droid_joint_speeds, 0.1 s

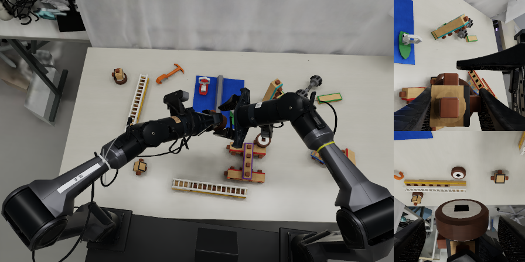R joints 28 93 -77 41 57 103, 295 -10 264, 12 68 -73, -99 8 -8, 70. L joints -37 79 -53 -51 18 -3, 296 16 272, 52 -67 -53, -11 -67 74, 42. Camera -38 35 950, 39 3 -92, 11 -99 2

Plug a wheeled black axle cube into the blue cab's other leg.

[-0.27, -0.13, 0.06, -0.18, 0.01, -0.21, 0.29, 0.00, 0.00, 0.00, 0.00, 0.00, 0.00, 1.00]
